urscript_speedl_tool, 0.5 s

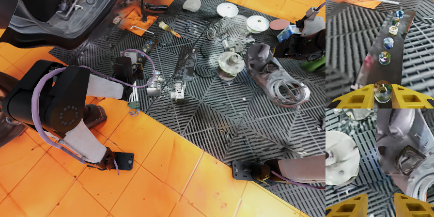R 448 377 336, 7 89 45, 99 0 -16, 27. L -158 516 411, 7 46 88, 100 0 -7, 17. Camera 565, -3 95 31, 100 3 0

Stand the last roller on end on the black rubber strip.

speedl(in_tool([0.004, 0.000, -0.003, 0.00, 0.01, 0.00]), a=5) # right
rq_move(181) # right
speedl(in_tool([-0.002, 0.000, 0.000, 0.00, -0.01, 0.00]), a=5) # left
rq_move(255) # left
